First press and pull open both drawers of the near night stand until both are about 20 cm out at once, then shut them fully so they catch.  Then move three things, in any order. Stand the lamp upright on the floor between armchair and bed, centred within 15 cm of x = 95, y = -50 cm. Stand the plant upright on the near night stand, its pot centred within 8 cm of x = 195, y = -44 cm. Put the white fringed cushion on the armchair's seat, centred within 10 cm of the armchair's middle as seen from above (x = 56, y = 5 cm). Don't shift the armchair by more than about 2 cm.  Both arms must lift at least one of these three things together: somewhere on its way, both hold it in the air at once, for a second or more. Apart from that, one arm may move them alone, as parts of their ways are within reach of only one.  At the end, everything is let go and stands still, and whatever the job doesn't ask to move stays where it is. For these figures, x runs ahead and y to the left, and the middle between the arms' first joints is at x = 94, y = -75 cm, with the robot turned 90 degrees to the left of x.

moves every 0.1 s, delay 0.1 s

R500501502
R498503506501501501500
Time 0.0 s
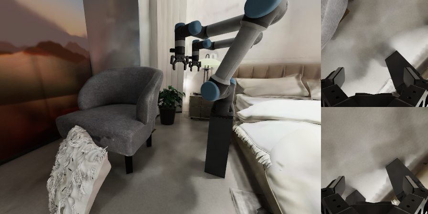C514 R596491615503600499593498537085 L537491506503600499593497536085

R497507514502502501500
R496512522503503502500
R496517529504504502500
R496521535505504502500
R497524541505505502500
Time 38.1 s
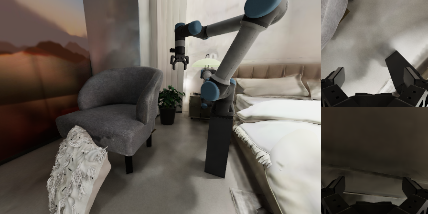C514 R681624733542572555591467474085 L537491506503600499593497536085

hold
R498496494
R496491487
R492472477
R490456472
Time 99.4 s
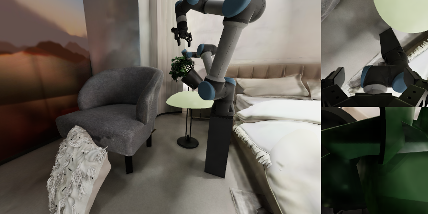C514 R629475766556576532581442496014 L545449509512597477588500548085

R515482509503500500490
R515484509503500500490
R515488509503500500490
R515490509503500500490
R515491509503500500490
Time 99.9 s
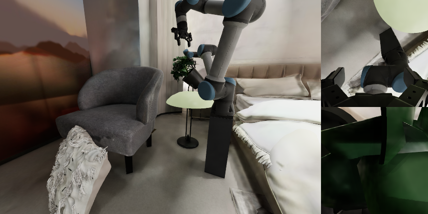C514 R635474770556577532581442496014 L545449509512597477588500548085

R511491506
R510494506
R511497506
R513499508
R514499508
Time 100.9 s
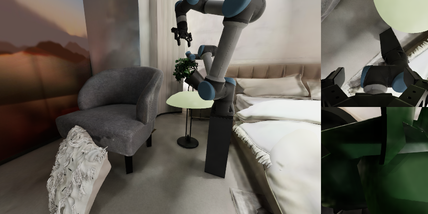C514 R644480775556577532582442496014 L545449509512597477588500548085

R512501507
R511501507
R510500506
R509499505
R506495504
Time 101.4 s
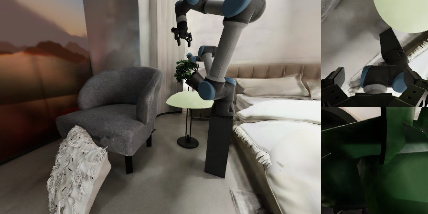C514 R649485777556577532582442496014 L545449509512597477588500548085

R506495504
R506495504
R508495505
R507495504
R506494504
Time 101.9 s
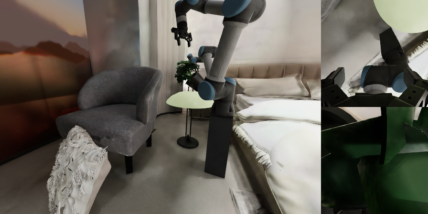C514 R651488778556577532582442496014 L545449509512597477588500548085

R505494504
R505493504
R505493504
R505493503
R505493503
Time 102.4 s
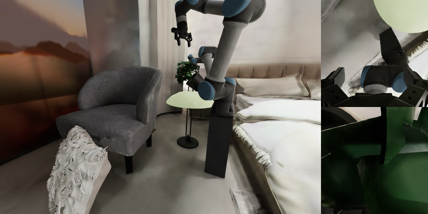C514 R653490779556577532582442496014 L545449509512597477588500548085

R504492503
R504491503
R504491503
R504490503
R503491503
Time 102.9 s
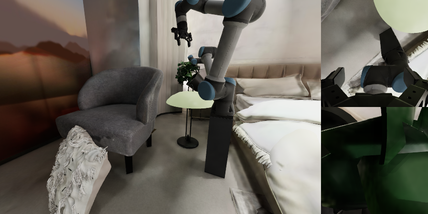C514 R654492780556577532582442496014 L545449509512597477588500548085

R503491503
R503491503
R503491502
R503490502
R503491502
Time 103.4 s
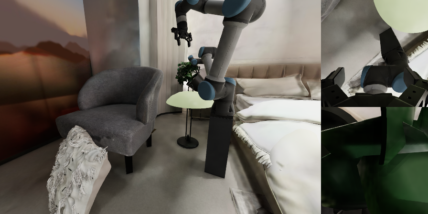C514 R655493780556577532582442496014 L545449509512597477588500548085

R504490503
R504490503
R504490503
R502489502
R502489502
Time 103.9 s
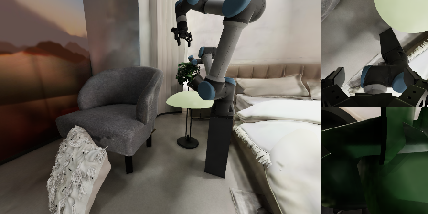C514 R656494780556577532582442496014 L545449509512597477588500548085

R501489502
R501489502
R501488502
R501488502
R501488502
R501488502
R501488502
R501489502
R501492501
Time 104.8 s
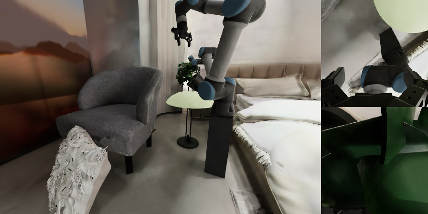C514 R656494781556576533582442496014 L545449509512597477588500548085

R501493501
R501494501
R501493501
R501494500
R501495500
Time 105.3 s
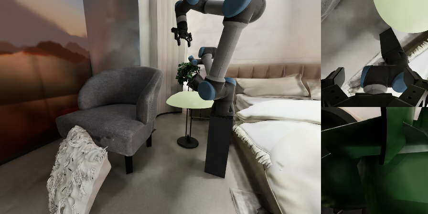C514 R656494781556576533582442496014 L545449509512597477588500548085

R501495500
R501494501
R501494501
R501494501
R501495501
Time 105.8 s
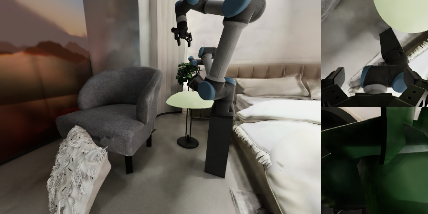C514 R656495781556576533582442496014 L545449509512597477588500548085

R501496501
R501496501
R501496501
R501496501
R501496501
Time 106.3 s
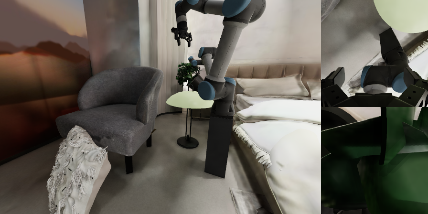C514 R656496781556576533582442496014 L545449509512597477588500548085

R501496501
R501496501
R501497501
R501497500
R501497501
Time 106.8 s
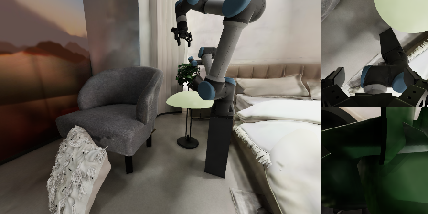C514 R656497781556576533582442496014 L545449509512597477588500548085

R501496501
R501495501
R500500500500500500490
hold
hold
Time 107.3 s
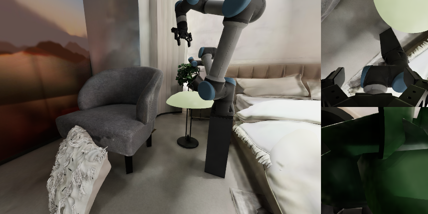C514 R656498781555576533582442496014 L545449509512597477588500548085

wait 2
R504500500500500501490
R507500499500500502490
R512501499500500504490
R515501498500500505490
R517502499500500505490
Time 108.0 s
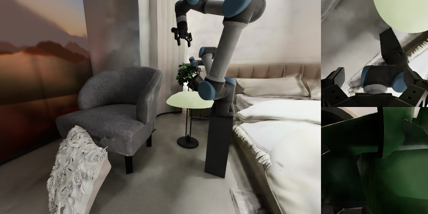C514 R658498781553578534583445496014 L545449509512597477588500548085

R518503498500500505490
R515503498500500505490
R516504497500500505490
R515505498499500505490
R517506498499500505490
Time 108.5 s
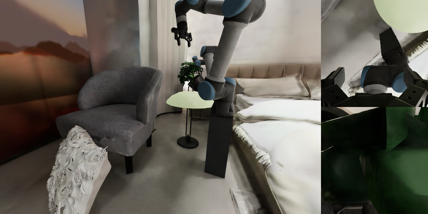C514 R665498781547581535587451495014 L545449509512597477588500548085

R517506498499500506490
R517507497499500506490
R516507497499500505490
R515508497499500505490
R515509497499500505490
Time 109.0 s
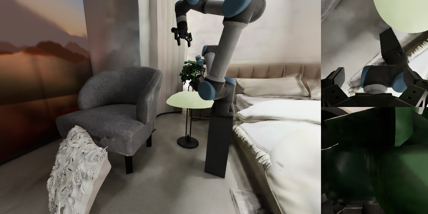C514 R672498780541584535591458495014 L545449509512597477588500548085

R516509497499500506490
R515510497499500506490
R515510497499500506490
R514510497499500506490
R514510497499500506490
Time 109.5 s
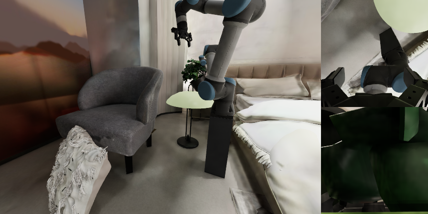C514 R680500780534587536594466494014 L545449509512597477588500548085

R514511497499500506490
R514511497499500506490
R513512497499499506490
R513512497499499506490
R512511497499499505490
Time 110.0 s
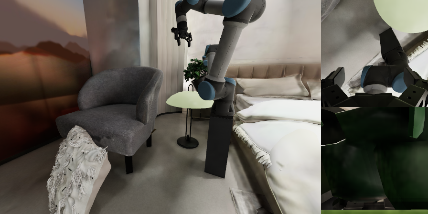C514 R687502779527589536596474494014 L545449509512597477588500548085

R511512497498500505490
R511512497498500506490
R512513497499500507490
R512513498499499507490
R512513498499499506490
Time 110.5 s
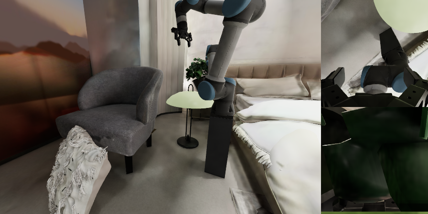C514 R694504779520591537598481494014 L545449509512597477588500548085

R510512498499499505490
R510513498499500506490
R511513498499500506490
R512514498499500507490
R511514498499499506490
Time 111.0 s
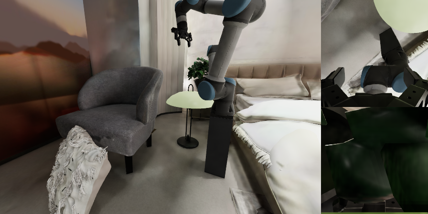C514 R700507778513592537599489494014 L545449509512597477588500548085

R512514498499499506490
R510513498499499505490
R511514498499500506490
R511514499500500506490
R512515499500500506490
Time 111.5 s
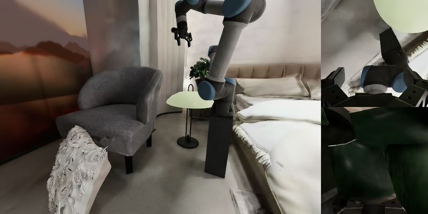C514 R706510777505593537600497494014 L545449509512597477588500548085

R510514499500500506490
R509513499499500506490
R508512499499499505490
R506510499499499504490
R505509499499499504490
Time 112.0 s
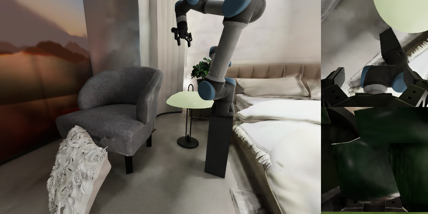C514 R711514777499593538600504494014 L545449509512597477588500548085

R504509499499500504490
R504509500500500504490
R503508500500500503490
R503508500500500503490
R502507500
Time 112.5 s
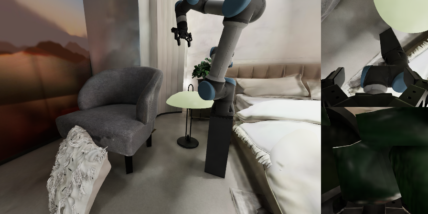C514 R714517777495592538599508494014 L545449509512597477588500548085

R502507500500499503490
R501506500
R501506500
R501505500500500502490
R501506500
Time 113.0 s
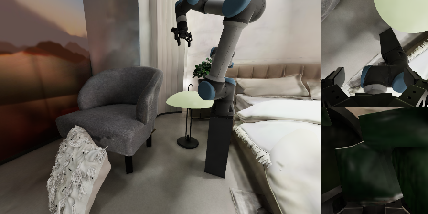C514 R716518777493592538599510494014 L545449509512597477588500548085

R501505500500500503490
R500505500
R500505500
R500504501
R500504501
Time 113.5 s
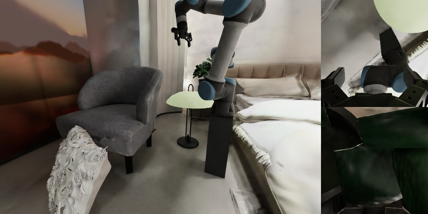C514 R717519776491592538599512494014 L545449509512597477588500548085

R500504501500500502490
R500504500
R500504500
R500504501500499502490
R500504501
